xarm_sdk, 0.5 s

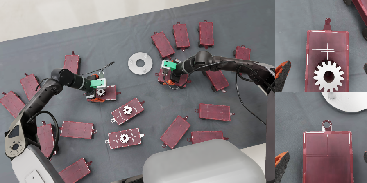R 511 -159 71, 24 44 -86, 88 -48 0, 98. L 511 186 84, -10 -49 -87, -98 20 0, 99. Camera 214 82 923, 28 -8 -96, -26 -97 0
right.set_servo_cartesian([511.2, -159.0, 71.0, -180.0, -30.1, 61.0])
right.set_gripper_position(844)
left.set_servo_cartesian([510.8, 186.3, 83.6, 180.0, -29.7, -101.6])
left.set_gripper_position(850)

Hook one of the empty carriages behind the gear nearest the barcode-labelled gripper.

right.set_servo_cartesian([509.5, -160.0, 45.3, -179.9, -30.0, 61.0])
left.set_servo_cartesian([509.5, 188.1, 60.1, 179.9, -29.8, -101.6])
